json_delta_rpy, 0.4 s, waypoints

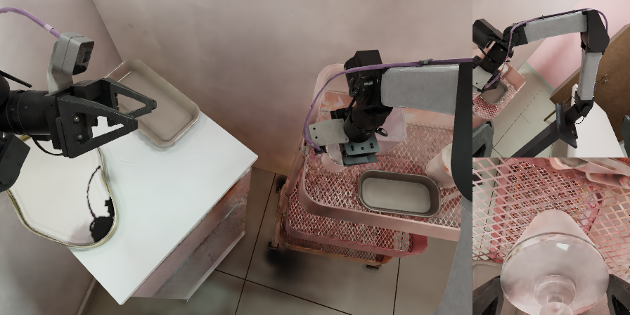R 402 -272 -67, 4 -2 -100, 99 14 3, 73. L 302 95 237, 1 -100 0, -72 -1 70, 89. Camera 83 -38 607, 40 1 -92, 2 -100 -1

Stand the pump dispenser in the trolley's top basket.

{"right": {"position": {"x": -10.1, "y": -1.7, "z": -9.0}, "rotation": {"roll": -1.5, "pitch": 2.6, "yaw": -0.7}, "grip": 0.66}, "left": {"position": {"x": 0.0, "y": 0.0, "z": -0.1}, "rotation": {"roll": 0.0, "pitch": -0.1, "yaw": 0.0}}}
